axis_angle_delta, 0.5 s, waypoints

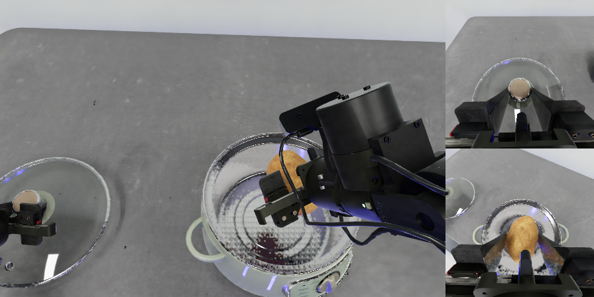R 320 -115 201, 52 30 -80, 50 -87 0, 59. L 309 292 95, 73 -2 -68, -3 -100 0, 44. Camera 75 -35 606, 58 3 -81, 5 -100 0

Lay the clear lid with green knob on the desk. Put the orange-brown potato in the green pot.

right position: 2.9 1.2 -7.0; rotation: 0.09 -0.99 -0.07 0.3; gripper: 3.6
left position: 0.0 0.0 -3.8; rotation: 0.77 -0.63 0.13 0.2; gripper: 2.2
